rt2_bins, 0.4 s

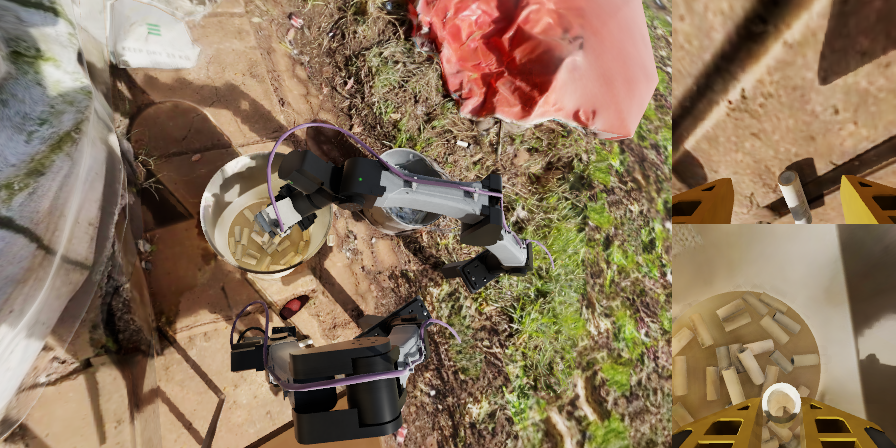R 378 328 327, 17 57 -81, 95 14 29, 14. L 88 441 112, -13 -2 -99, 87 -48 -11, 50. Camera 218 422 930, 13 -33 -93, -48 -85 24

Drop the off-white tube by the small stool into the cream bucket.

0 130 122 140 128 133 113 124 124 124 117 122 131 130 118
